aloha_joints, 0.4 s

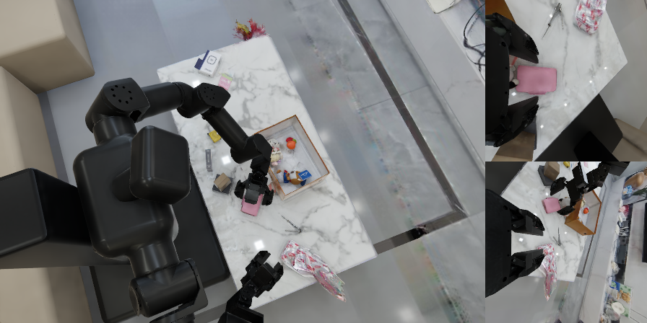R joints 24 -89 39 -128 -59 -8 -27, 287 -270 185, 65 30 -70, 42 -91 1, 36. L joints -53 18 -100 -67 3 5 -49, 307 -28 22, -26 -35 -90, -80 60 0, 82. Camera 179 -232 1457, 11 26 -96, 93 -36 0
[-0.932, 0.308, -1.752, -1.163, 0.050, 0.095, -0.859, 1.00, 0.420, -1.552, 0.686, -2.238, -1.032, -0.144, -0.467, 0.44]

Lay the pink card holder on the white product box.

[-0.899, 0.247, -1.762, -1.036, 0.038, 0.028, -0.841, 0.93, 0.420, -1.552, 0.686, -2.238, -1.032, -0.144, -0.467, 0.45]
